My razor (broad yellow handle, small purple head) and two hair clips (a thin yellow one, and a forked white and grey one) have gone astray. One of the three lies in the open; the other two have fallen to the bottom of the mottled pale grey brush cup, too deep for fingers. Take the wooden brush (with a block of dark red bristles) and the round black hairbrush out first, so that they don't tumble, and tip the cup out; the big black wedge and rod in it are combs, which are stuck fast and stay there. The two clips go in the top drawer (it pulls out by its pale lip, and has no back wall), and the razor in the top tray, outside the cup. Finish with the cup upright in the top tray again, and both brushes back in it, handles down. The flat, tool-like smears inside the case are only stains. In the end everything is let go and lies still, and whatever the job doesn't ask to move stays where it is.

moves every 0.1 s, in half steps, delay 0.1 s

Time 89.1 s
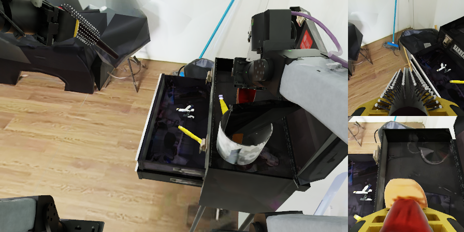C551 R549593362511568573599500486012 L449558363545552573581509443013

R502500499499500498540
R502500499499500498540
R502500499500500500536
R502500499500500500510
R502500499500500500505
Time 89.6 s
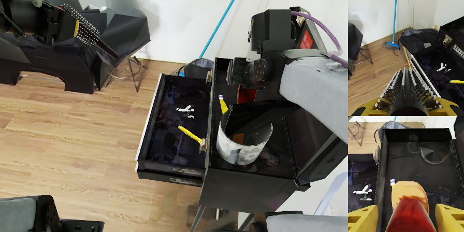C551 R549593362511568573599500486056 L449558363545552573581509443013

hold
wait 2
R499490470493502499500 L534502471496516500490
R497482443488502498500 L568502443490532497490
R493462429491502499500 L607496412490552496490
R489436429500498500500 L636484388493566492490
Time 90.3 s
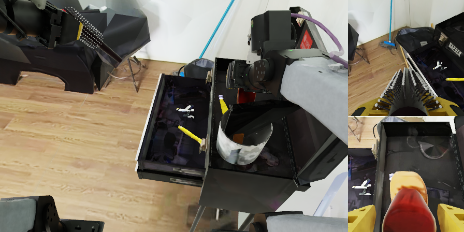C551 R549594358510571570599499486058 L453559360550554568578507438013

R502418452502498499500 L642472377496574489490
R518410474499498498500 L641466373497576488490
R528408495502502499500 L638468376499578486490
R536414503506504498500 L634472378499578486490
R526452500 L623484397501568487490
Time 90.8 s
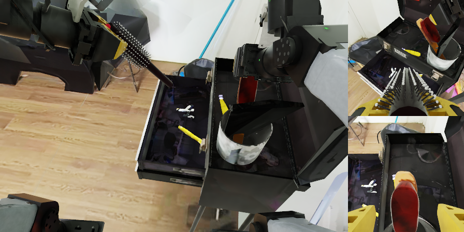C551 R550577353510568573599501486058 L481556340577552536542502409013

R511484496 L610490420502556488490
R503500492493498499500 L597516462504536490490
R504500494 L588542495504518490490
R503496497 L579572509501508493490
R503492497 L575586515
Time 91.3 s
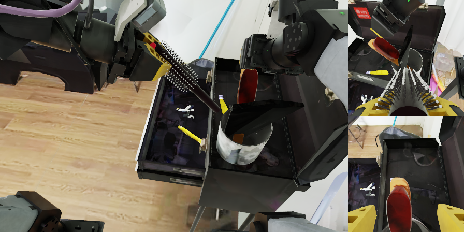C551 R552574354511568573599500485058 L500556327588546513513503401013

R504490499 L570582519
R504492499 L566576521502496495490
R502498499 L565572522503494492490
L565572524503494492490
L566572519504494494490
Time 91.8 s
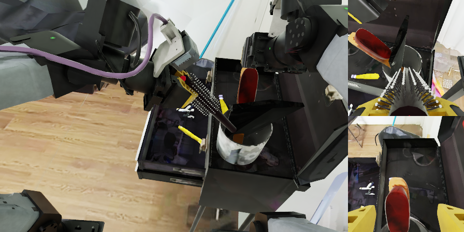C551 R553573353511568572599500485058 L513575327588546508509500400013

L566572519504494494490
L558566516504496494490
L550564512502496495490
L543552511503496492490
L538544509504496490490
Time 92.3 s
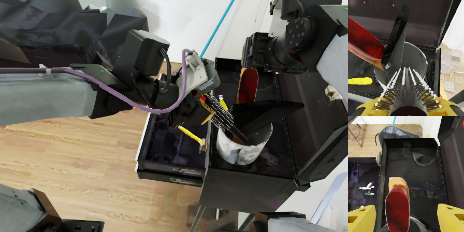C551 R553574353511568572599499485058 L524590328589545508509499400013

L532548505501498493490
L526556500499498496490
L517544500
L510530498
L506514500
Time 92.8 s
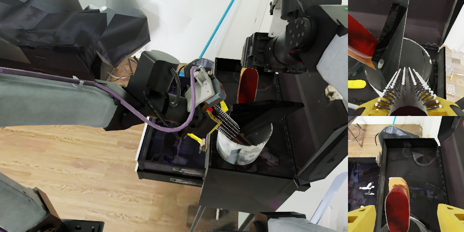C551 R553574353511568572599499485058 L528598328590543507509498400013

L506510500
L504514499
L503518497
L501518497
L502516499
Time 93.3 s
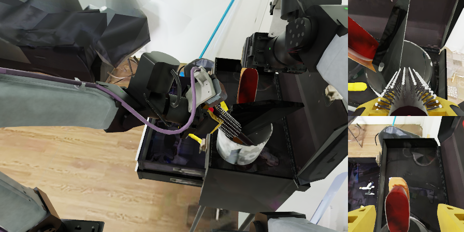C551 R553574353511568572599499485058 L529598328590542508509499400013

L501508502
hold
hold
hold
hold
L500498500500500500540
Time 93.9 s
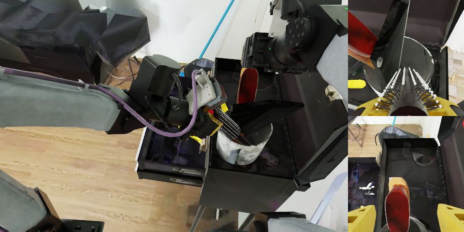C551 R553574353511568572599499485058 L529600328590543508510498401013

L499498498500500500540
L499498498500500500540
L499500498498500501512
L499500498498500501506
hold
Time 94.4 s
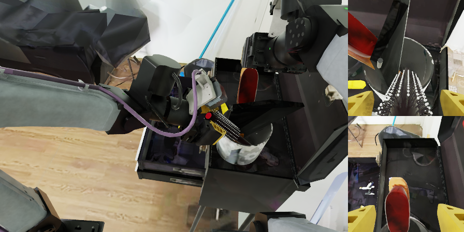C551 R553574353511568572599499485058 L529599328590543508510499401062

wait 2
L475496491497504503500
L452492482496506506500
L430484476494508507500
L416474473495508504500
L407468472497508503500
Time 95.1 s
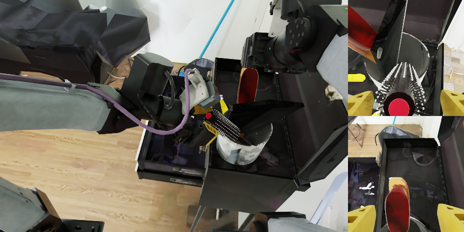C551 R553574353511568572599499485058 L525599327589544508510497401062

L402468470494510502500
L416468479498506501500
L434470490499504498500
L462488485
L478502483496506501500
